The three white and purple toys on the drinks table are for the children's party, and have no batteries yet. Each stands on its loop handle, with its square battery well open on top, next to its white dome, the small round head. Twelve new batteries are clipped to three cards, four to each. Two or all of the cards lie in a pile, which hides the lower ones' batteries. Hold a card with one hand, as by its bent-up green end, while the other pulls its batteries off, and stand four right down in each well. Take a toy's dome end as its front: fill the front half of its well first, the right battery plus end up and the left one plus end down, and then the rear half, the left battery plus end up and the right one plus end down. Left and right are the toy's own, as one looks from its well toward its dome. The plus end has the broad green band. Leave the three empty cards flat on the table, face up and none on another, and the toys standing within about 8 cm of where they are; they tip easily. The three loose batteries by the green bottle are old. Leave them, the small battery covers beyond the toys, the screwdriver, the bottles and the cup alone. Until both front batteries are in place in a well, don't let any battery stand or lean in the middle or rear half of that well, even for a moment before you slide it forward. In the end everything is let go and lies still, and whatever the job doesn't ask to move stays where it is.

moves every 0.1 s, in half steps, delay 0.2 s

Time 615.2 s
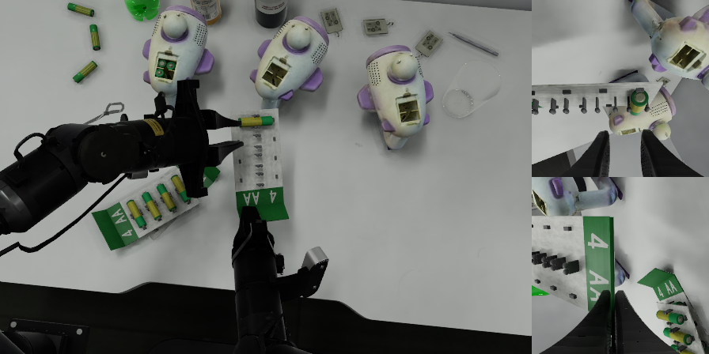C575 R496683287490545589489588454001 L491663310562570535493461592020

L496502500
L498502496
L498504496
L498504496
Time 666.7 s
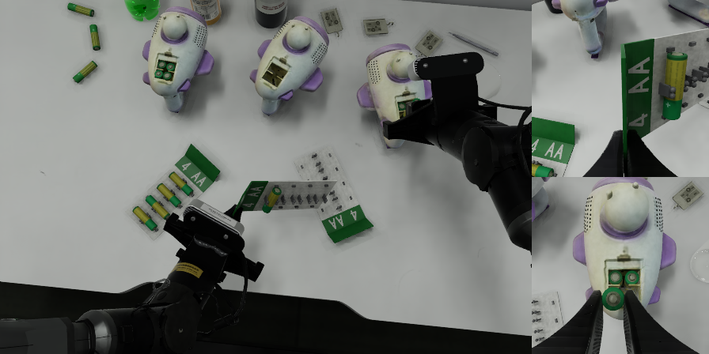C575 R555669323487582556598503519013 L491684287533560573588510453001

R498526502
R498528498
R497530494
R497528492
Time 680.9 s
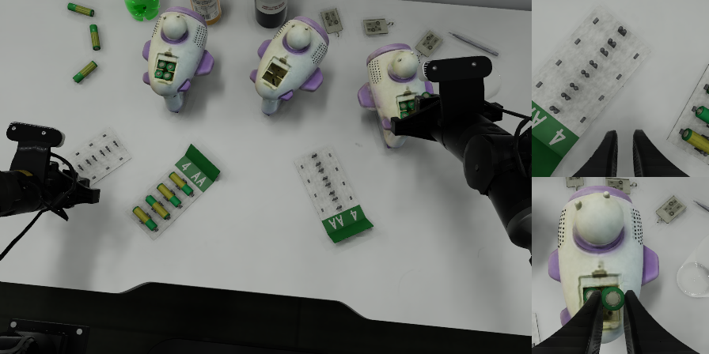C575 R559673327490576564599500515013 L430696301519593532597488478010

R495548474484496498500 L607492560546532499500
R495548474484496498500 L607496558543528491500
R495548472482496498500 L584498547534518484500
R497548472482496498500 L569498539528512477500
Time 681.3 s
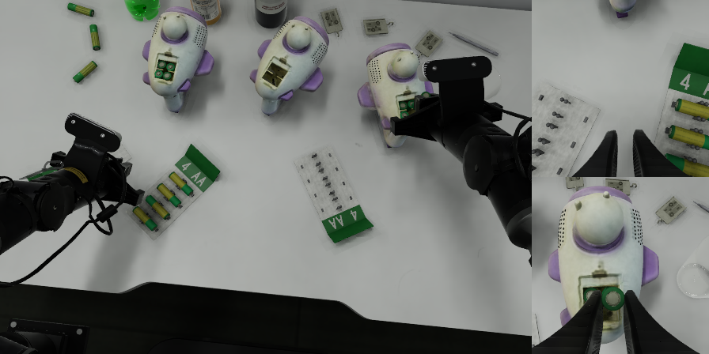C575 R559673327490576564599500515013 L446696308522585547590501456010

R497548472482496498500 L545494525518508482500
R495548472482496498500 L526494513511504487500
R497548474482498498500 L513492507505502493500
R497548474482498498500 L509492505503500494500
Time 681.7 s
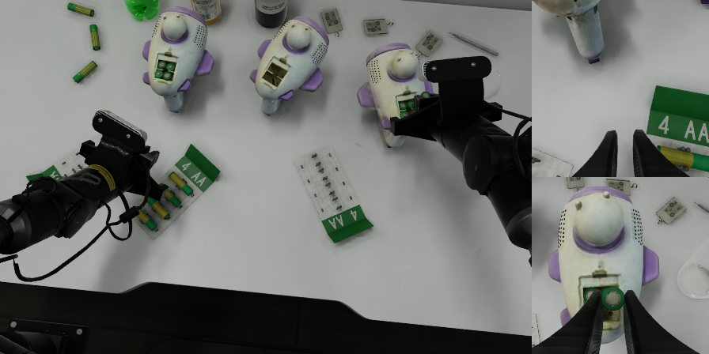C575 R559673327490576564599500516013 L455697313531577555587501450010

R497548472482498498500 L507494505504500496500
R497548472482498498500 L507494505504498496500
R497548474482498498500 L505494506504498496500
R497548474482498498500 L504494504
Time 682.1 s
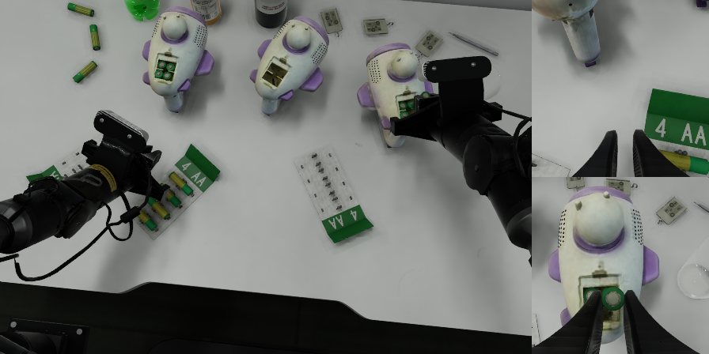C575 R559673327490576564599500516013 L456697314532577556586501449010

R497548472482498498500 L502498502
R497548472482496498500
R497548474482496498500
R497548474482498498500
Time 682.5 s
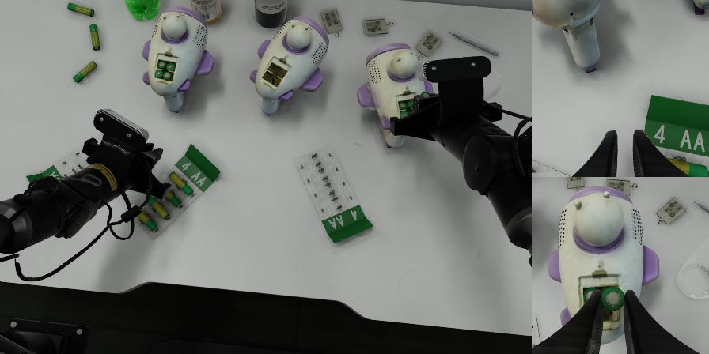C575 R559673327490576564599500516013 L457696314533575557586500449010

R497548474482498498500
R500500500500500500500 L500500500
hold
R500506498
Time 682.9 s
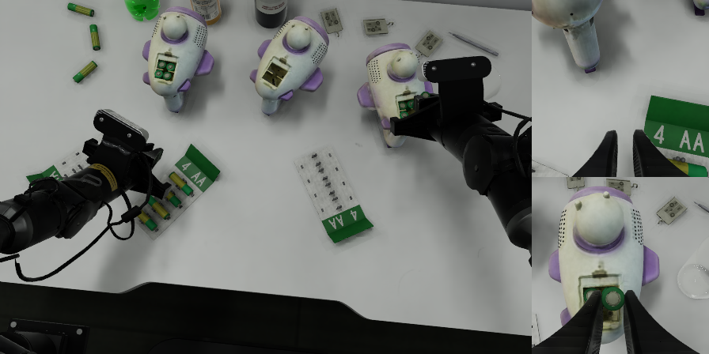C575 R559673327490576564599500516013 L457696314533575557587500450010

R500506498
R500498496498500500490
R498488496
R498478496
R498470496
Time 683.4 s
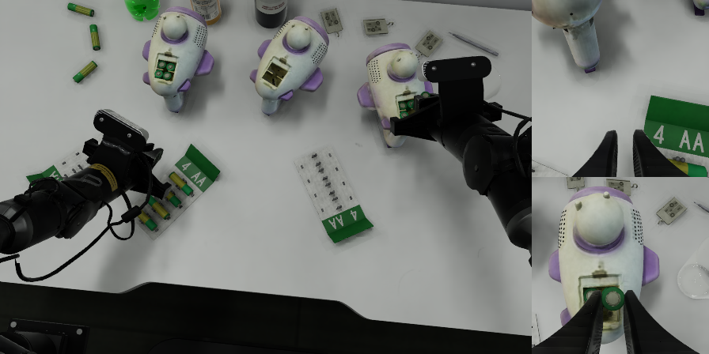C575 R559673327490576564599500516013 L457696314533575557587500450010

R500472500
R500474502
R500476502
R500476502
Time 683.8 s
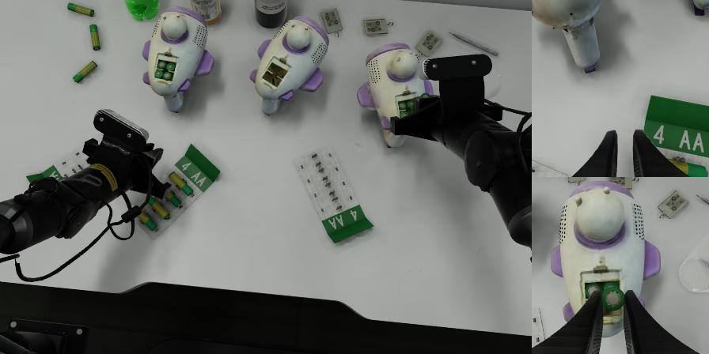C575 R559673326489578561599501515013 L457696314533575557587500450010

R500476502
R500476502
R500478502
R500486502
R500492502
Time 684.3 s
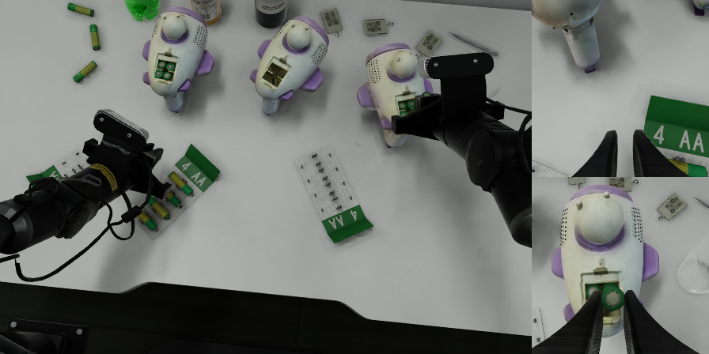C575 R559671326489578562599501516013 L457696314533575557587500450010

hold
hold
hold
R501498490496498498490
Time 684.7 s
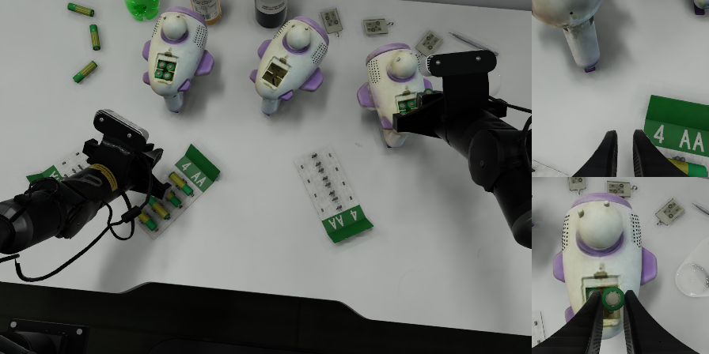C575 R559670327489577563599501516013 L457696314533575557587500450010

R502496482490496497490
R501500476488494497490
R503506475485494496490
R502508484492496497490
R501506492
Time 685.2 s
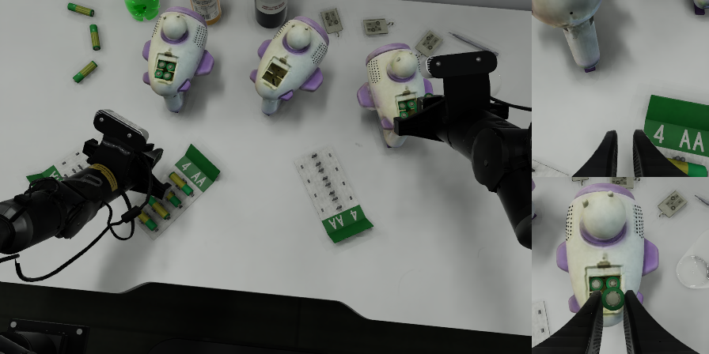C575 R559669324489580559598501517013 L457696314533575557587500450010

hold
hold
hold
hold
hold
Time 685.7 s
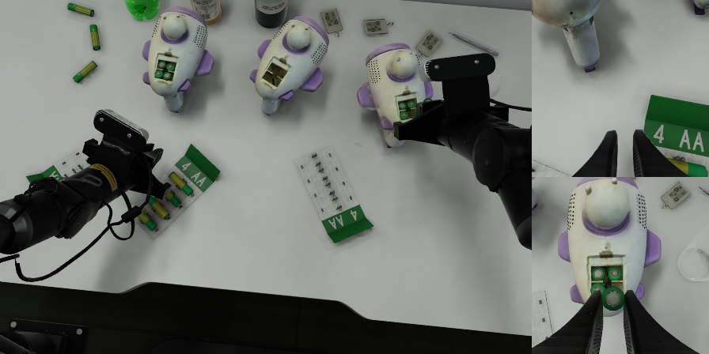C575 R559670323489581557598501518013 L457696314533575557587500450010

R501504506498500500504
R502504514
R502508514
R501516510
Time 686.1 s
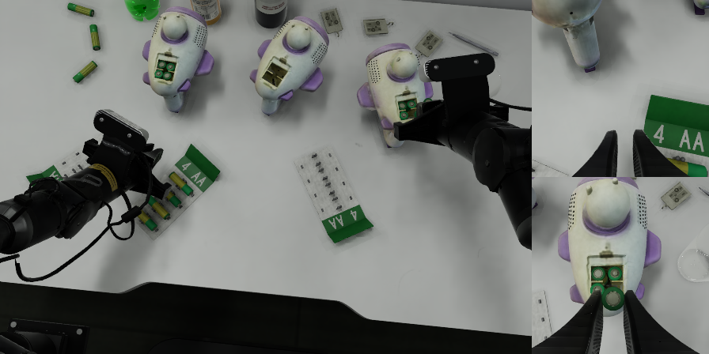C575 R559669323489581557598500519013 L457696314533575557587500450010

R503524506
R503524506
R502528504
R500530502
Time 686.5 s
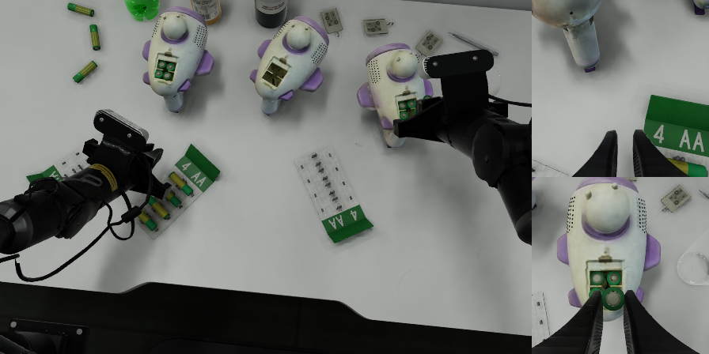C575 R559670324489582557598500520013 L457696314533575557587500450010

R500532502
R498530500
R498526498
R498524498
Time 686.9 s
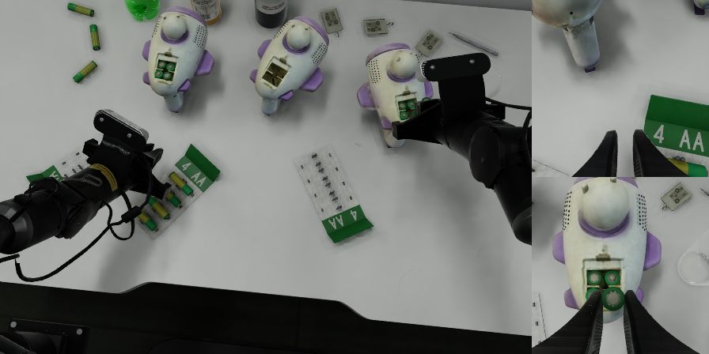C575 R559672324489581557598499520013 L457696314533575557587500450010

R498522498
R498520496
R498526498
R498532496
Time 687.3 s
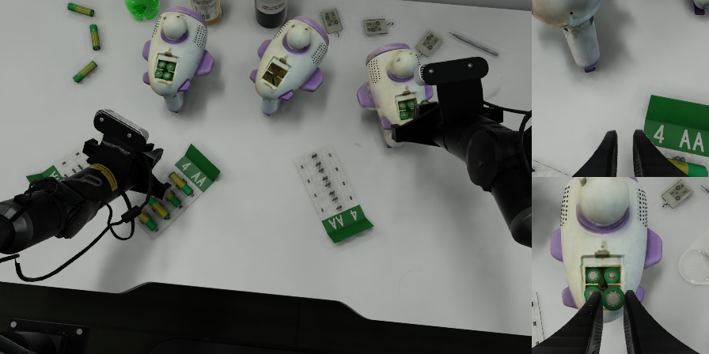C575 R559674324489581557598499520013 L457696314533575557587500450010

R498540498
R498546498
R498542496494500501500
R497534494494500501500
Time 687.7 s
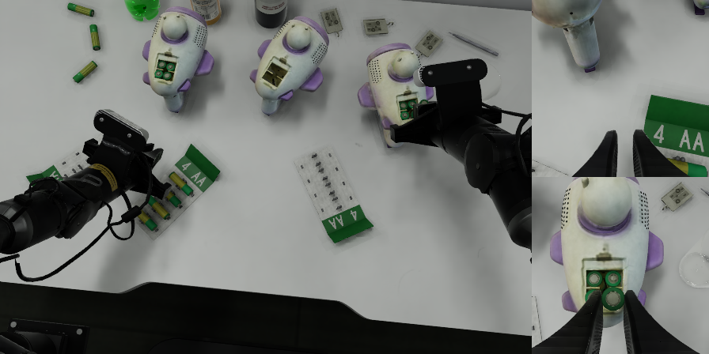C575 R559675325489580559598499519013 L457696314533575557587500450010

R498522496
R498518496
R498518496
R498518496
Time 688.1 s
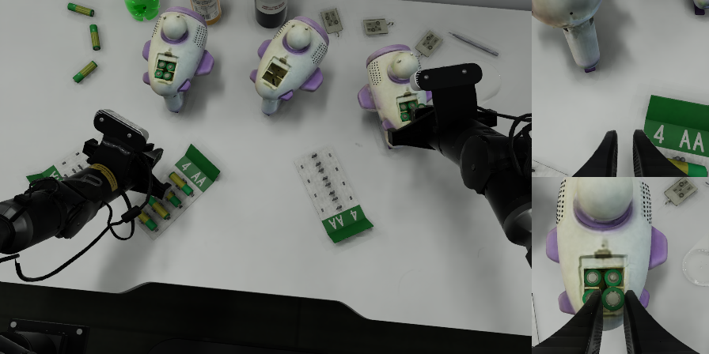C575 R559678324489581558598499520013 L457696314533575557587500450010

R500516496
R500510498
R500506498
hold
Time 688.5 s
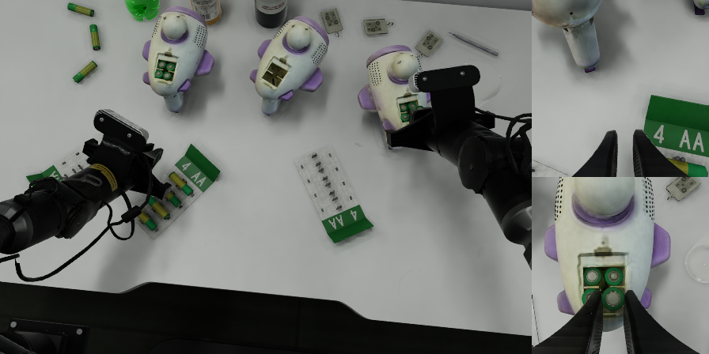C575 R559680324489581557598500520013 L457696314533575557587500450010

hold
hold
R500500500500500500514 L510516515500500500490
R500500500500500500506 L519532528500500500490
R498488496500502504500 L531552547
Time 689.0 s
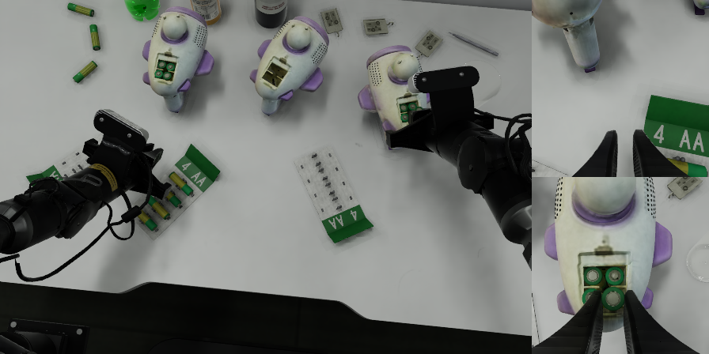C575 R558680324489582557598500519015 L457697314533576557587500450005

R495474492503502506500 L539562558
R478466482501500510500 L534560555
R465460474502498514500 L527552545
R446468468496494519500 L527530521506504499500
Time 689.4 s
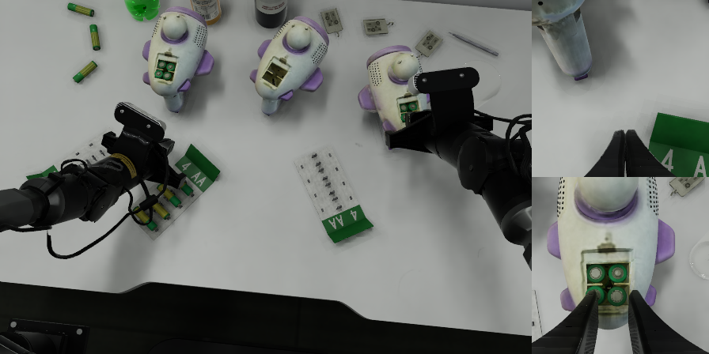C575 R558679323488582556598502519019 L461706321532577555587499450000

R432480463492490519500 L530510501504506500500
R424492464486488520500 L537500486504512500500
R422500464484486518500 L540496483504516498500
R422504466484486518500 L542496479504520498500
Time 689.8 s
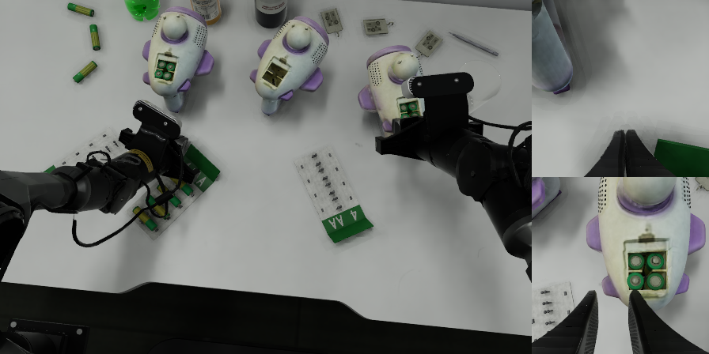C575 R550676319479582553597512520019 L466712323533577555586500448000

R422508468484486516500 L544496477504524500500
R422512470484486516500 L545498473502526498500
R424516472481486514500 L545498471502526498500
R425518474481484514500 L543498469502524498500
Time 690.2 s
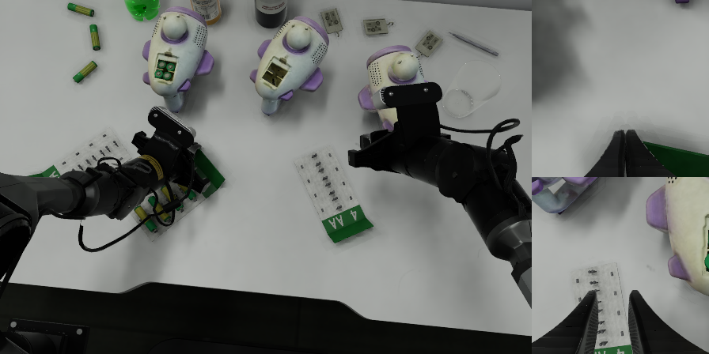C575 R538678313468584543594523525019 L472712320539576552580500440000

R423520476479484514500 L541498467502524498500
R423520476479484514500 L533498472502520498500
R423520474479486514500 L525498473500518498500
R425522474479486514500 L515486488500512498500
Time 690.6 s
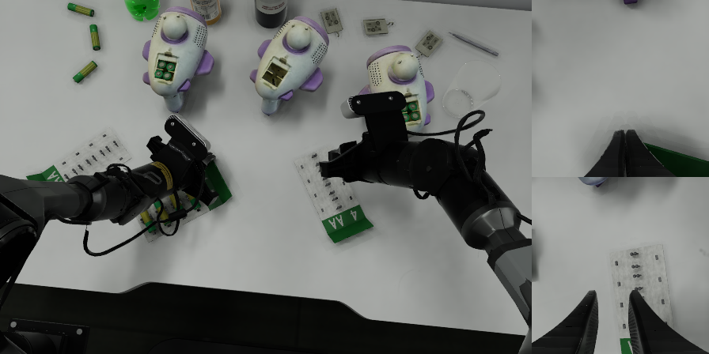C575 R527683308459586531590533529019 L478711316545576547572500430000

R425522474479486514500 L506476499500508498500
R425524476479486514500 L496450498504500496500
R425524476479486514500 L487428495508496495500
R425524476477486513500 L474400483503480492514
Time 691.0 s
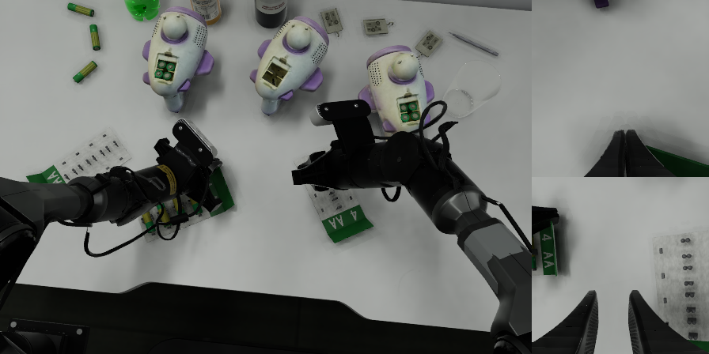C575 R516688304451586518585543530019 L481710313549576543566500425000

R425526476477486513500 L462386470493464489508
R425528476477486515500 L460388462480452482510
R427528476477486515500 L461394460469446477505
R433526477479488514500 L465412460461448472511
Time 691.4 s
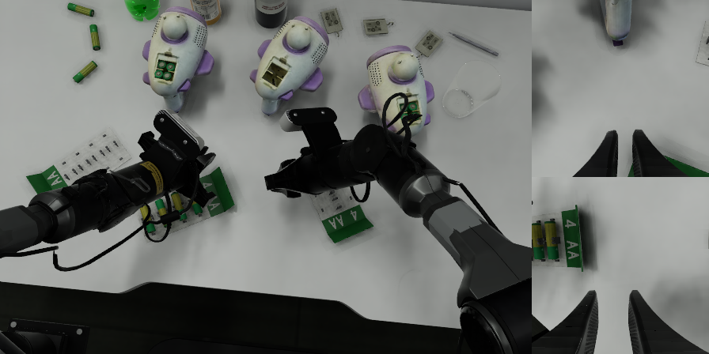C575 R505694300445584504581552528019 L478693312547572551574498433010

R437524481479490514500 L470422463456452469508
R450518485483492512500 L479430470456458467500
R460512488487494510500 L483436472456462465500
R473502493493496507500 L484448480458466466500
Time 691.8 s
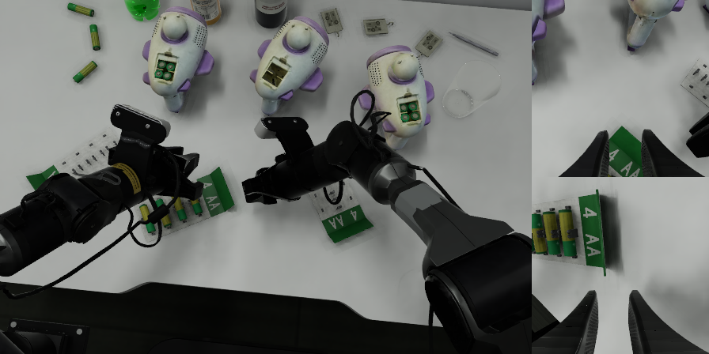C575 R496701297440580491576560525019 L473678306543576549588475460021

R481494496496496504500 L484456482460470468500
R488490497 L490470487467476476500
R490488497 L493478493474484481500
R492490497 L496488496485490490500
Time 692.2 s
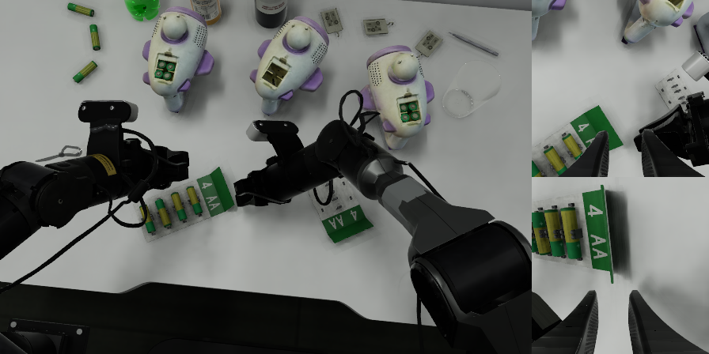C575 R493703296439578487575563523019 L471670303548578539587453486021

R492490497 L496492498493494493500
R492492499 L498494500
R496494498 L496494502
L496496502
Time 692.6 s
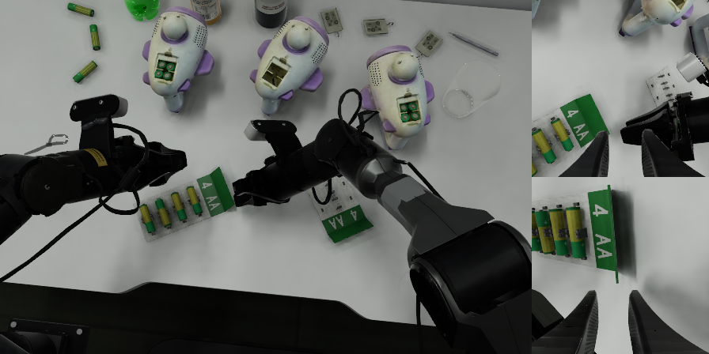C575 R492702296438577486574563523019 L470668302551579535585447495021

L496496502
L496496500
hold
hold
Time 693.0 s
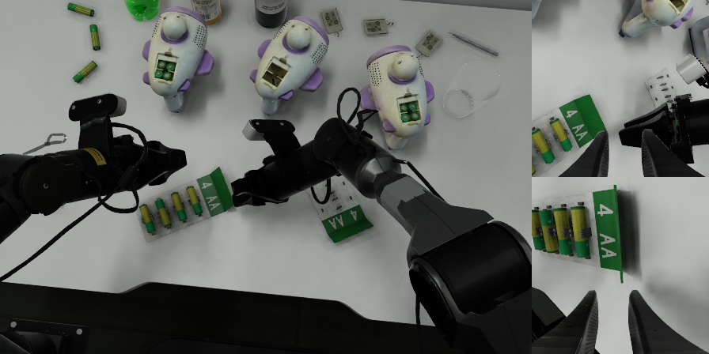C575 R492702296438577486573564524019 L470668302551578535585447496021

hold
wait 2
R494510505502500504500
R489518509505498506500
R485528514509496507500
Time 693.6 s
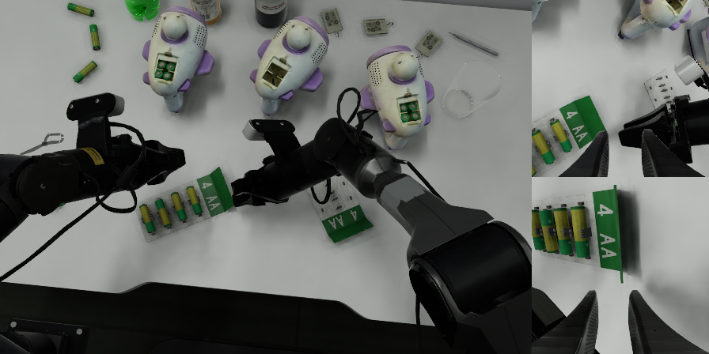C575 R491702296438577486573564524019 L470667302551578536584447496021

R486532518511496507500
R486528516509496505500
R485522512506498501500
R485518508
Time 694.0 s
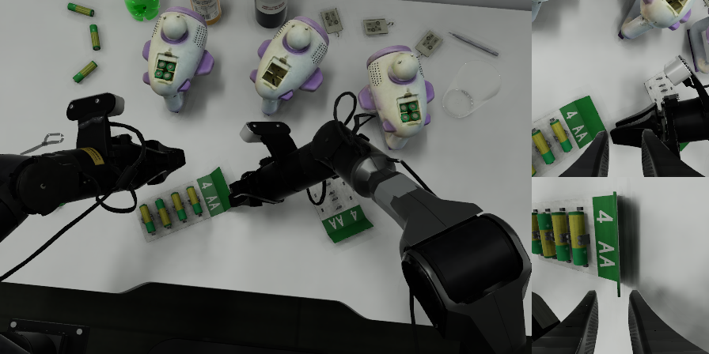C575 R489705296435575486570566527019 L470667302551578536584447496021

R485518506
R483522506
R480528504
R478526504
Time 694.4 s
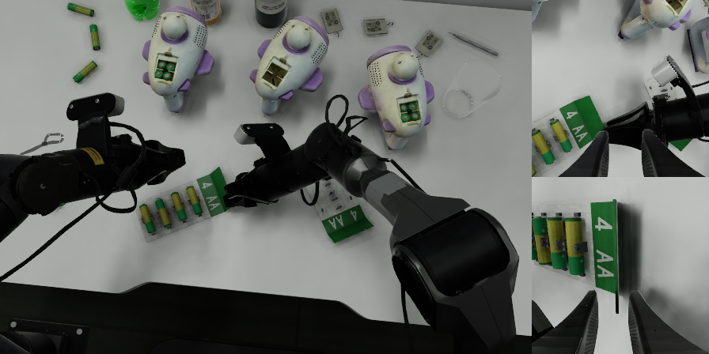C575 R487708297435575486570566528019 L470667302551578536584447496021

R478524504
R484516504
R489512505
R493508507
